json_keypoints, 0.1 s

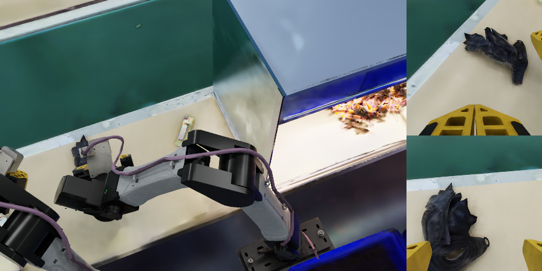R 319 131 90, 84 -11 -54, -11 -99 4, 76. L 339 310 120, 45 -65 -62, -82 -57 0, 0. Camera -239 105 1075, 48 -19 -86, -37 -93 0
{"right": {"points": [218.3, 144.4, 154.2, 323.9, 178.7, 87.9, 313.5, 82.9, 91.8]}, "left": {"points": [284.6, 387.4, 193.6, 330.3, 304.1, 119.6, 346.7, 315.6, 119.5]}}

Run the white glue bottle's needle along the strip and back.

{"right": {"points": [208.0, 136.2, 168.2, 318.2, 173.2, 109.8, 307.3, 73.5, 112.3]}, "left": {"points": [284.6, 387.4, 193.5, 330.3, 304.1, 119.5, 346.7, 315.6, 119.4]}}
